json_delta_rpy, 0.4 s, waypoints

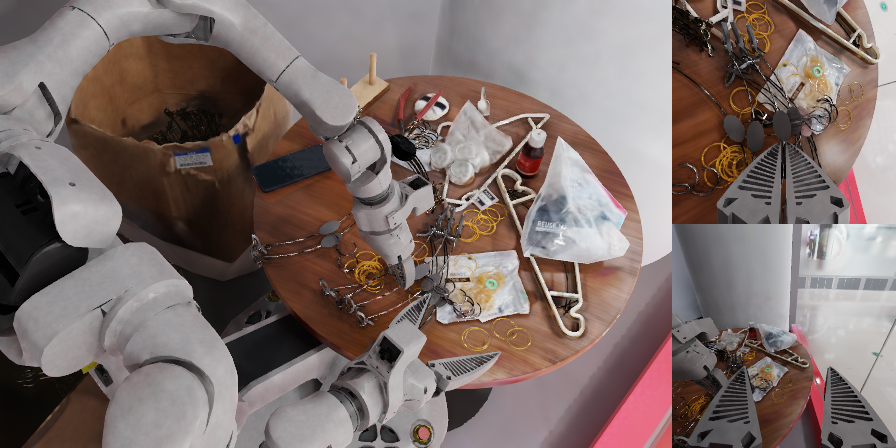R 369 -265 212, 93 -1 -36, 0 -100 2, 119. L 453 -94 47, 13 -26 -96, -14 -96 24, 3. Camera -78 -486 1104, 40 44 -80, 73 -68 0

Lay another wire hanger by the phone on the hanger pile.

{"left": {"position": {"x": 2.2, "y": -0.1, "z": -1.1}, "rotation": {"roll": -0.1, "pitch": -0.3, "yaw": 0.3}, "grip": 0.00}}
